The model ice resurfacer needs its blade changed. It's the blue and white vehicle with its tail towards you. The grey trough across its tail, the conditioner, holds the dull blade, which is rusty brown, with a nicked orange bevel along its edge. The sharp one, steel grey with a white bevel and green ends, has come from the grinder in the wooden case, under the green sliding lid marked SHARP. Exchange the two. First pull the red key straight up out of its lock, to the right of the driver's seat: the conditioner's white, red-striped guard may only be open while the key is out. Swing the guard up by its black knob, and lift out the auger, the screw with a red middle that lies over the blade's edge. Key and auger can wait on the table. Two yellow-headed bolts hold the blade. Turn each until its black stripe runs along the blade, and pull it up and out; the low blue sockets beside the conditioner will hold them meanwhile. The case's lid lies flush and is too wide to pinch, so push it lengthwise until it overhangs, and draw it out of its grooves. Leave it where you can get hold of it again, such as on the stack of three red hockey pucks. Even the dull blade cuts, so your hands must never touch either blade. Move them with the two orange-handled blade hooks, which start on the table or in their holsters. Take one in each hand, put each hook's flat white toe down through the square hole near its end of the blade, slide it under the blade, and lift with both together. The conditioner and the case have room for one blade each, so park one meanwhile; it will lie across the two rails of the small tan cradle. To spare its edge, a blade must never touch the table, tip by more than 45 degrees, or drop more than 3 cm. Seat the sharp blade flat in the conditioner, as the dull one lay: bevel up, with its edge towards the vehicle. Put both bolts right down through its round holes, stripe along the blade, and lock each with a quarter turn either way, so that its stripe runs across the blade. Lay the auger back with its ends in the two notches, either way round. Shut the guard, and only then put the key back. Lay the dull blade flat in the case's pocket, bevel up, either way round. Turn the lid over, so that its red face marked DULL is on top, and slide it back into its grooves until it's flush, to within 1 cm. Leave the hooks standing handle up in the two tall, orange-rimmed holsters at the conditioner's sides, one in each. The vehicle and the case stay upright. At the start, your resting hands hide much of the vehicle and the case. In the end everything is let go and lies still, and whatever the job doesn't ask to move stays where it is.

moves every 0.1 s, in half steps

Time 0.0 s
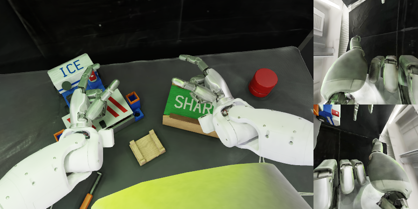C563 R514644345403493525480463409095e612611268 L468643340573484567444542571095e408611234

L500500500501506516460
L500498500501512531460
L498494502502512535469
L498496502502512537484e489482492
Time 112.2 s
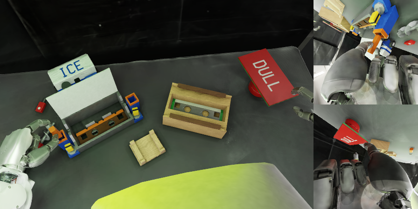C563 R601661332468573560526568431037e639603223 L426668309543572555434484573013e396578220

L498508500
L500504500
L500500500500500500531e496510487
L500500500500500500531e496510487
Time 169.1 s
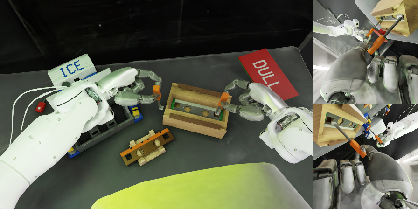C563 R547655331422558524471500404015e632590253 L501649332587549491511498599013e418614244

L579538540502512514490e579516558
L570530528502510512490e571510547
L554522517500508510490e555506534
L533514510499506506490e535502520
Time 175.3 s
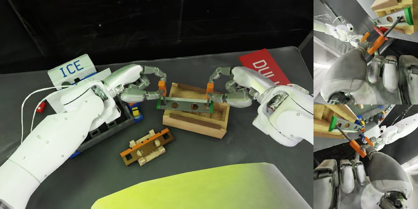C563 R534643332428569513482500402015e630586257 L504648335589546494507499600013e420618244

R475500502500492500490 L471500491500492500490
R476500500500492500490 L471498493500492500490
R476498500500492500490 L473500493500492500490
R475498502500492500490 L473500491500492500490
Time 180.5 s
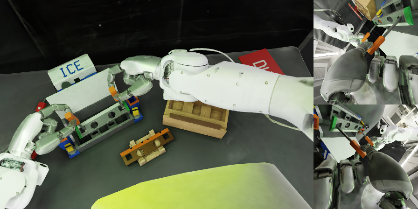C563 R470647331435569467545499411015e580593288 L444652314574546549445500583013e395600202

R494504501 L494504499
R494504501 L494504497
R496504499500498500490 L496504497
R496504499 L494504499500498500490
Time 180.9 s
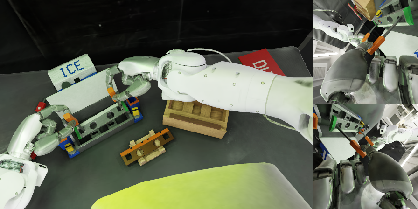C563 R469647331436569466546499411015e579593288 L443652314574546550444500583013e395600202

R496504501 L494504499
R496504501500498500490 L496504497
R496504501 L494504497500498500490
R494504501 L494504499
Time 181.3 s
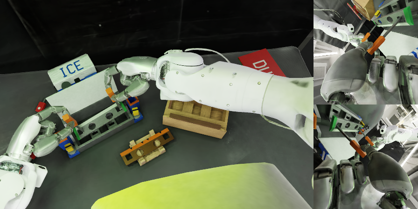C563 R468648331436569466547499412015e577594288 L442653313573546551443500582013e395600202

R494504499500498500490 L494504499500498500490
R496504499 L496504497
R496504501 L496504497
hold
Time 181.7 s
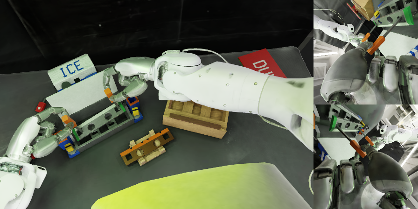C563 R467649331436569465548499412015e576594288 L441654313573546551443500582013e395600201

hold
hold
hold
R500504500 L498504500502496502490
R502508498500500502490 L498508502
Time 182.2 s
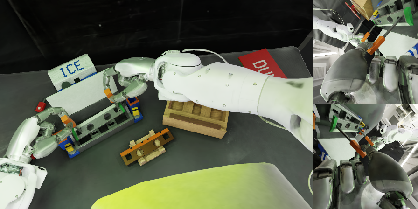C563 R467649331436568465548499412015e576595288 L441654313572546553441499581013e395600202

R504518501497500504490 L504514503499498504490
R506524503497500506490 L506518503497500506490
R504524501497500506490 L506518503
R504522503497500506490 L504514503497500504490
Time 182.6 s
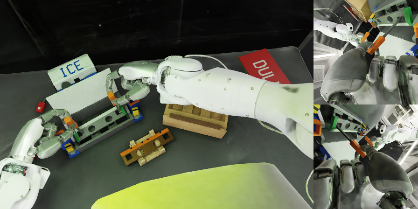C563 R468654331434565463548499412015e575598287 L441658314570549552441499581013e395602203

R504520503 L504514503497500506490
R502512502 L504508501
R502512502497500504490 L504508501
R502514502 L504510503499500504490
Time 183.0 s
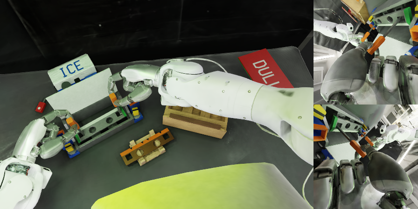C563 R468658332432563462548499412015e574601287 L442660314569551551441498581013e396602203

R502514500497500504490 L504510503
R502512500 L502508502498500502490
R502510502 L502508500
R502508502499500504490 L502506500499500504490
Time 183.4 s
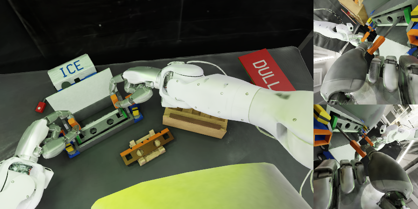C563 R469660332431562462548499412015e573603286 L442662314568553551441498581013e396603204

R502510500 L504506503
R502508500 L504506503
R502506502498502502490 L502506500498500502490
R502506502 L502504500
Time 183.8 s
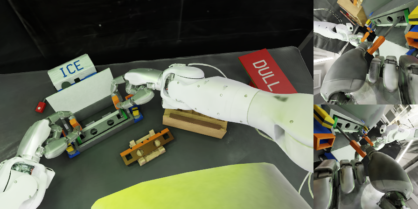C563 R469662332430560461548499412015e573605286 L443664314567555550441498581013e396604204

R500506500 L502504502
R500506500 L502504502
R500506500 L502504500
R500506502 L500506500
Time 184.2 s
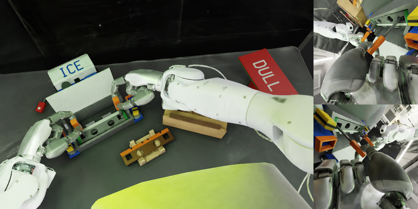C563 R469663332430560461547499412015e572606285 L443664315567555550441498581013e396604205

R500506502 L500506500
R500506500 L500506500
R500504500 L502504500
R500504500e501514496 L502504500
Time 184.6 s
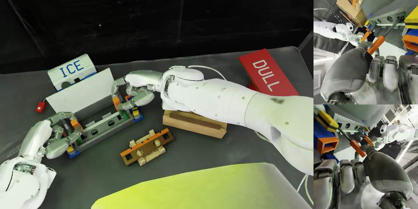C563 R469664332430560461548499412015e572606285 L443666315567555550441498581013e397605205

R500506500e501516494 L500506500
R502508500 L500506500
L500504498
hold
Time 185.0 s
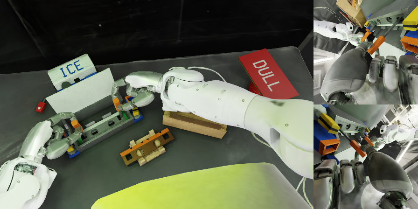C563 R469665332430560461547499412015e572608284 L443666315567555550441498581013e397605205

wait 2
R499500496500500502490 L496502497500500502490
R496500489 L491502494
R492500488 L489500494
R491500494 L491500494
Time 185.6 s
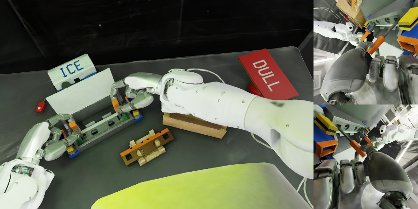C563 R468665331429559461547499412015e572609284 L441667314566555550441498581013e396605205

R495498495 L494498497
R498496498
R500492500 L500492500
R500488500 L500488500
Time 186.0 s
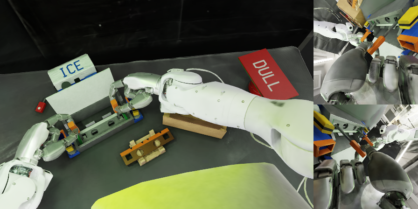C563 R468664331430560461547499412015e573608285 L441666313566555550441498581013e396603204

R500482500 L500482500
R500476500 L500476500
R500438500 L500440502
R502404500 L500404502
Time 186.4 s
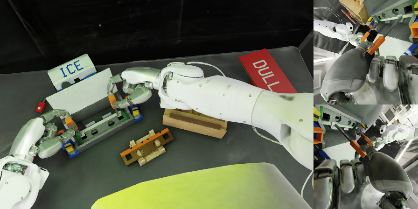C563 R468657330430559461548499412015e575604286 L441658313567555550441498581013e395600202

R504440503 L498440502
R502488500 L498488502
hold
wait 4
R511504496500500502490e511508496
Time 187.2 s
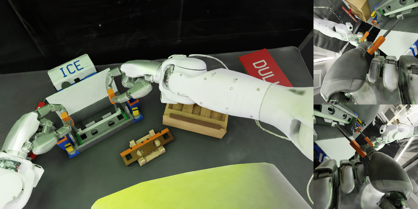C563 R468650330429559461548499412015e580601286 L441651313566555550441498581013e394596200

R538518482495500503490e540522489
R570530469493502505490e573534476
R596534459495502503490e598538460
R611532454e609536445
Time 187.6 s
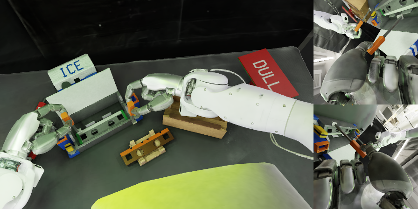C563 R484655322428556460547497412015e595607279 L441651313566555550441498581013e394596200

R614524452502504500490e608526435
R605514455504504499490e596514433
R585508464507502497490e574504444
R553504476505500497490e544498465
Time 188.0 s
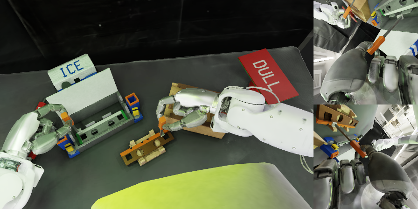C563 R504658313428558462546500411015e613610268 L441651313566555550441498581013e394596200

R520500491e516498487
hold
hold
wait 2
L511506496e500502502
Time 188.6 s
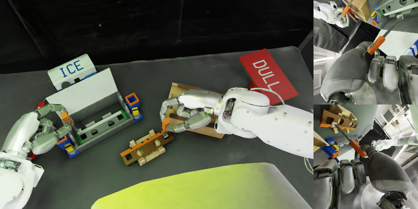C563 R505658313428559463546500411015e615610266 L442651313566555550441498581013e394596201

L538522488497502504490e503508509
L573536478497502506490e503516519
L599538468e506522527
L613530458502502502490e507522532
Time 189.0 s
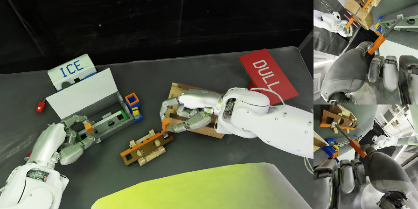C563 R505658313428559463546500411015e615610266 L458659307565558549441497581013e395600205

L612516450e508520534
L600504450503502496490e507516532
L578498458503502492490e508512528
L545496473501502494490e503506517
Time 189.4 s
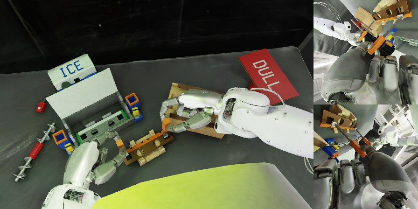C563 R505658313428559463546500411015e615610266 L477660298567556549442498582013e397603211

L516496490e501500506
hold
hold
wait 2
R500504500 L500502498
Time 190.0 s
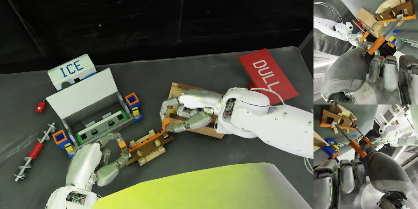C563 R505658313428559462546500411015e615610266 L478660297568555549443498582013e397603212

R500506500500500498490 L500504498502498502490
R500506500 L502504498
R500506502 L502504498
R500506502 L500504500
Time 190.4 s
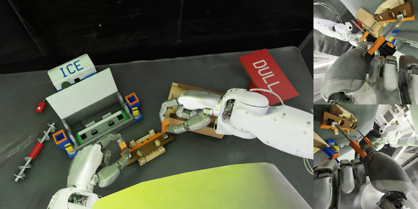C563 R505659312429559462546500411015e615610266 L479660297567556550442497581013e397604212

R502506502 L500506500e502512490
R502508502 L500506498e502516488
R500508502 L501510496
R500508502 L500508500
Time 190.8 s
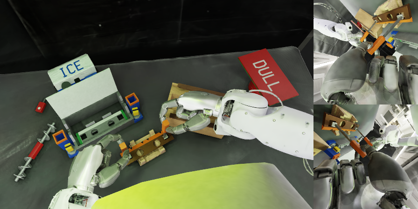C563 R505660312429559462546500411015e614611266 L479662297567556550442497581013e397606211

R502508502 L500506500
R502508502 L500506500
R500500500 L500500500
L500500500
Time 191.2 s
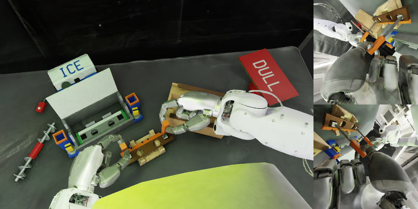C563 R505661312429559463546500411015e614611266 L479662297567556550442497581013e397606211

hold
hold
hold
R500496502 L500494500
R500490500 L500488500
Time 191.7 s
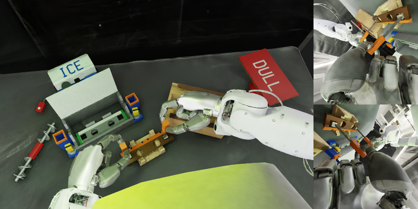C563 R505660312429559463546500411015e614611266 L479662297567556550442497581013e397606211

R500490500 L500492500
hold
hold
hold
R500502502 L500500500500498500490
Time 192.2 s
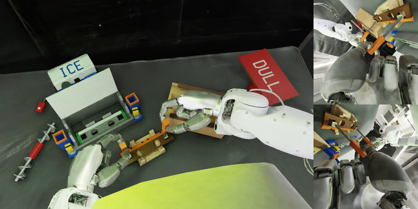C563 R505659312429559463546500411015e615611266 L479661297566556550442497581013e397605210

R502504502 L498500498500496500490
R502504502502498500490
R502506502 L500502500
R500506502 L500506500
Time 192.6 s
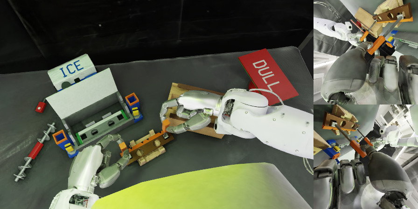C563 R505660313429560462547500412015e614611266 L478661297566556551441497580013e397606210

R500508502 L500506500e504514490
R500508502 L500506500e504516489
R500508500 L501510496
R500506500 L502506498
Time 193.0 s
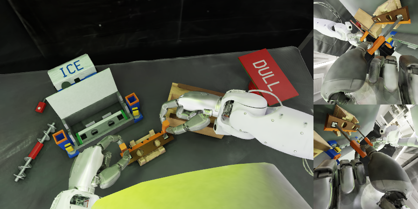C563 R505662313429560462547500412015e614611267 L478663297566556551441497580013e398608209

R500506502 L500506500
R500508502 L500506500
R500508500 L500506500
R500508500 L500508500e504516489
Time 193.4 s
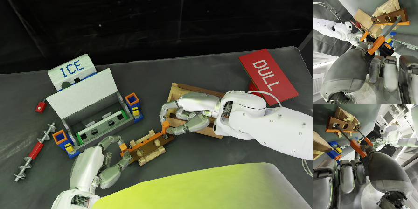C563 R505663313429560462547500412015e613612267 L478664297566556551441497580013e398609209

R502508502 L500508500e504516487
R502506502 L501510496
R500504500
hold
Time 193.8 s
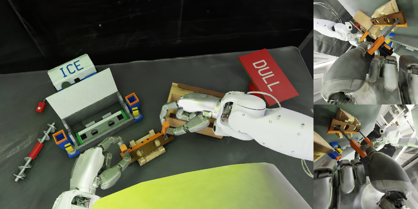C563 R505664313429560462547500412015e613612267 L478665297566556551441497580013e399610208

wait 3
R505502505 L506500503
R511502508 L511500508
R511500506 L511500508
R511500506 L511500506
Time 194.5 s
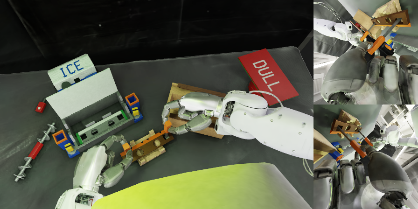C563 R507664314429560462547500412015e613612266 L480665298566556551441497580013e399612209

R507498505 L506498503
R502496502 L502496500e504512487
R500494500 L500494500e503512484
R500492500 L500498498
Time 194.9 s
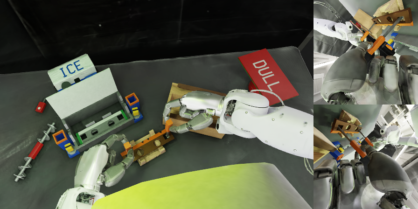C563 R508664314429560463547500412015e614611266 L481664298566555551441497580013e400613207

R500486500 L498490500
R500482500 L498482500
R494462497503500494490 L494470497505498495490
R489444492506502487490 L489462494508498487490
